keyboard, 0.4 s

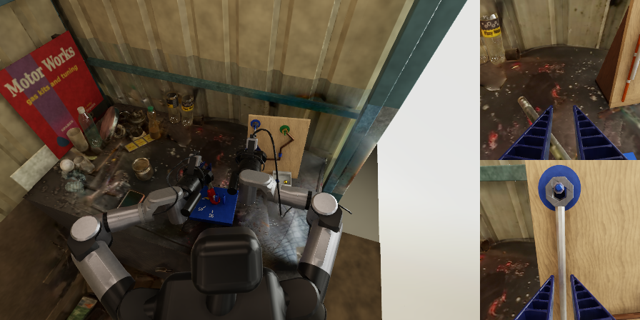R 63 834 761, 11 21 97, 99 0 -11, 21. L -140 855 673, 28 30 91, 96 -1 -30, 26. Camera 1040, 0 78 63, 100 0 0

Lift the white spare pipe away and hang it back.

R> d1 f1 w8 x1 L> x1
